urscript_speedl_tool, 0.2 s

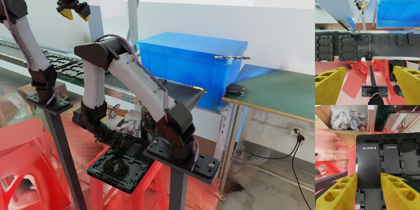R -190 594 702, 24 83 50, 89 2 -45, 43. L -363 129 1013, 22 89 40, 87 0 -49, 94. Camera 439, 0 50 86, 100 0 0

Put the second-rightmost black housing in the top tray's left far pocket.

speedl(in_tool([-0.001, 0.000, -0.001, 0.01, 0.00, -0.02]), a=5) # right
rq_move(175) # right
speedl(in_tool([0.000, 0.000, 0.000, 0.00, 0.00, 0.00]), a=5) # left
rq_move(0) # left
